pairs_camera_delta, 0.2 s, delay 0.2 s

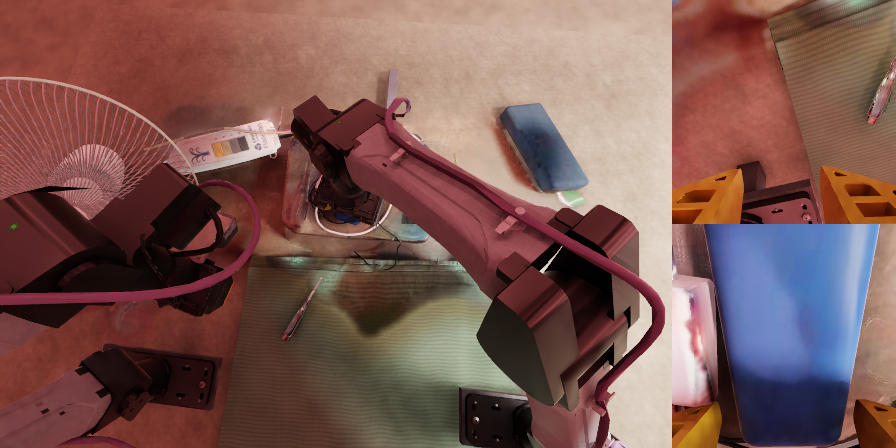R 24 -29 555, 3 28 96, 94 31 -12, 64. L -195 88 438, 3 29 96, 94 33 -13, 36. Camera 544, -3 -26 -96

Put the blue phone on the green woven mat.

R: position x=+0 y=+0 z=+0 rotation rx=-0.1 ry=+0.1 rz=+0.0 grip=+1 | L: position x=-10 y=-7 z=-15 rotation rx=+1.2 ry=-0.5 rz=+0.6 grip=+1
